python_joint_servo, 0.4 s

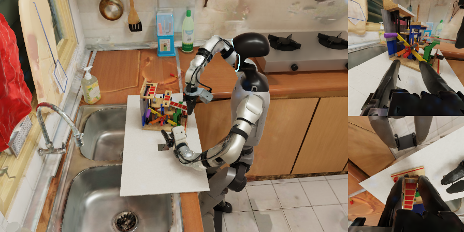R joints -128 -29 113 -1 38 -8 67, 236 11 110, 0 -2 -100, 30 95 -1, 27. L joints -30 63 -70 14 -77 -43 -38, 313 119 66, 55 -84 -1, -84 -55 3, 40. Camera 143 1033 919, 12 -76 -64, -99 -16 0
right.servo_j([-2.242, -0.515, 1.973, -0.013, 0.656, -0.134, 1.165])
right.gripper.move(0.027)
left.servo_j([-0.517, 1.106, -1.221, 0.248, -1.340, -0.750, -0.660])
left.gripper.move(0.040)

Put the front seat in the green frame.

right.servo_j([-2.248, -0.489, 1.972, 0.000, 0.721, -0.038, 1.161])
right.gripper.move(0.000)
